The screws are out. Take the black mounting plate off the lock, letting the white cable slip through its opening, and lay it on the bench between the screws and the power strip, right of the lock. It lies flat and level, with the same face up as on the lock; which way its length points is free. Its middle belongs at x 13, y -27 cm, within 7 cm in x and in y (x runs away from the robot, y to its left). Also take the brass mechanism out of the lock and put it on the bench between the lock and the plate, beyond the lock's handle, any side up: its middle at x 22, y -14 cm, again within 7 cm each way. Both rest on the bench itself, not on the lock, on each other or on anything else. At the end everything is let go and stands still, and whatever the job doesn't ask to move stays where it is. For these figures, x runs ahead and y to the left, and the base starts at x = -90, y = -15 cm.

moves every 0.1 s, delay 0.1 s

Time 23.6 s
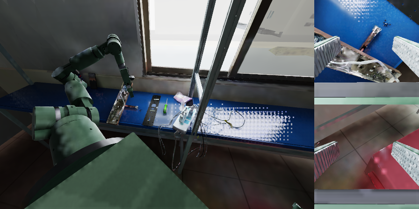C539 R685692267552570549568501427085e591640167 L449609412505599516536514408084e384555372 E546540

L477514491506522500500e477539481
L473513491507520502500e478536478
L471510492508517503500e479534476
L470508492508515503500e481531474
L470506492508513504500e483527473
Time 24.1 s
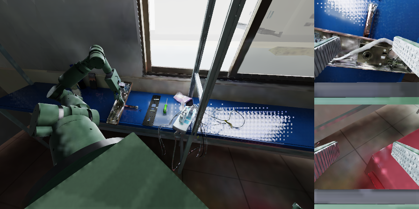C539 R685692267552570549568501427085e591640167 L436615407510596526498527404084e372574361 E546540

L471505493507510505500e486521475
L475504494506507504500e489516479
L481503495504505503500e492512483
L489501497502503503500e496506491
L495500499e498501497
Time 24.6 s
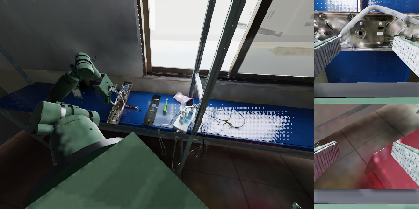C539 R685692267552570549568501427085e591640167 L424617404508593535482536409084e366584350 E546540

hold
hold
hold
hold
L502511504e497502494
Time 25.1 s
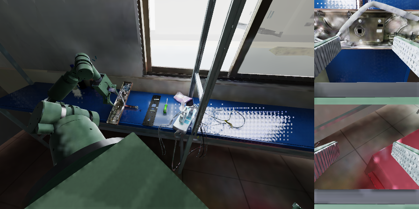C539 R685692267552570549568501427085e591640167 L423617404507593536481536409084e366584349 E546540

L504531512e492505486
L502536511e492505484
L499519503e495503491
L499504500
L500500500
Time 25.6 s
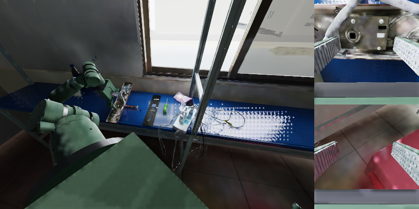C539 R685692267552570549568501427085e591640167 L424628408507593536481537409086e363585345 E546540

hold
hold
hold
L500500500500500500495
L500500500500500500495
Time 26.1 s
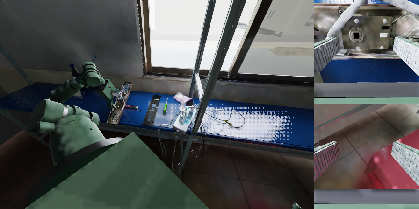C539 R685692267552570549568501427085e591640167 L424628408507593536481536409086e363585345 E546540

L500500500500500500493
L500500500500500500493
L500500500500500500493
L500500500500500500493
L500501500500500500493
